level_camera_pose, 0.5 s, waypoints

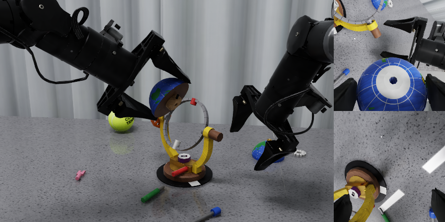R 151 292 676, -33 89 33, 38 44 -81, 86. L -2 178 607, 76 56 33, 61 -80 -3, 73. Camera 391, 0 32 95, 100 0 0
R538573419467589533538544419086 L499545402576556533561420497073

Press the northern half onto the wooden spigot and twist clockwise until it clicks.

R548577434493590543570535438086 L499545402576556533561420497033
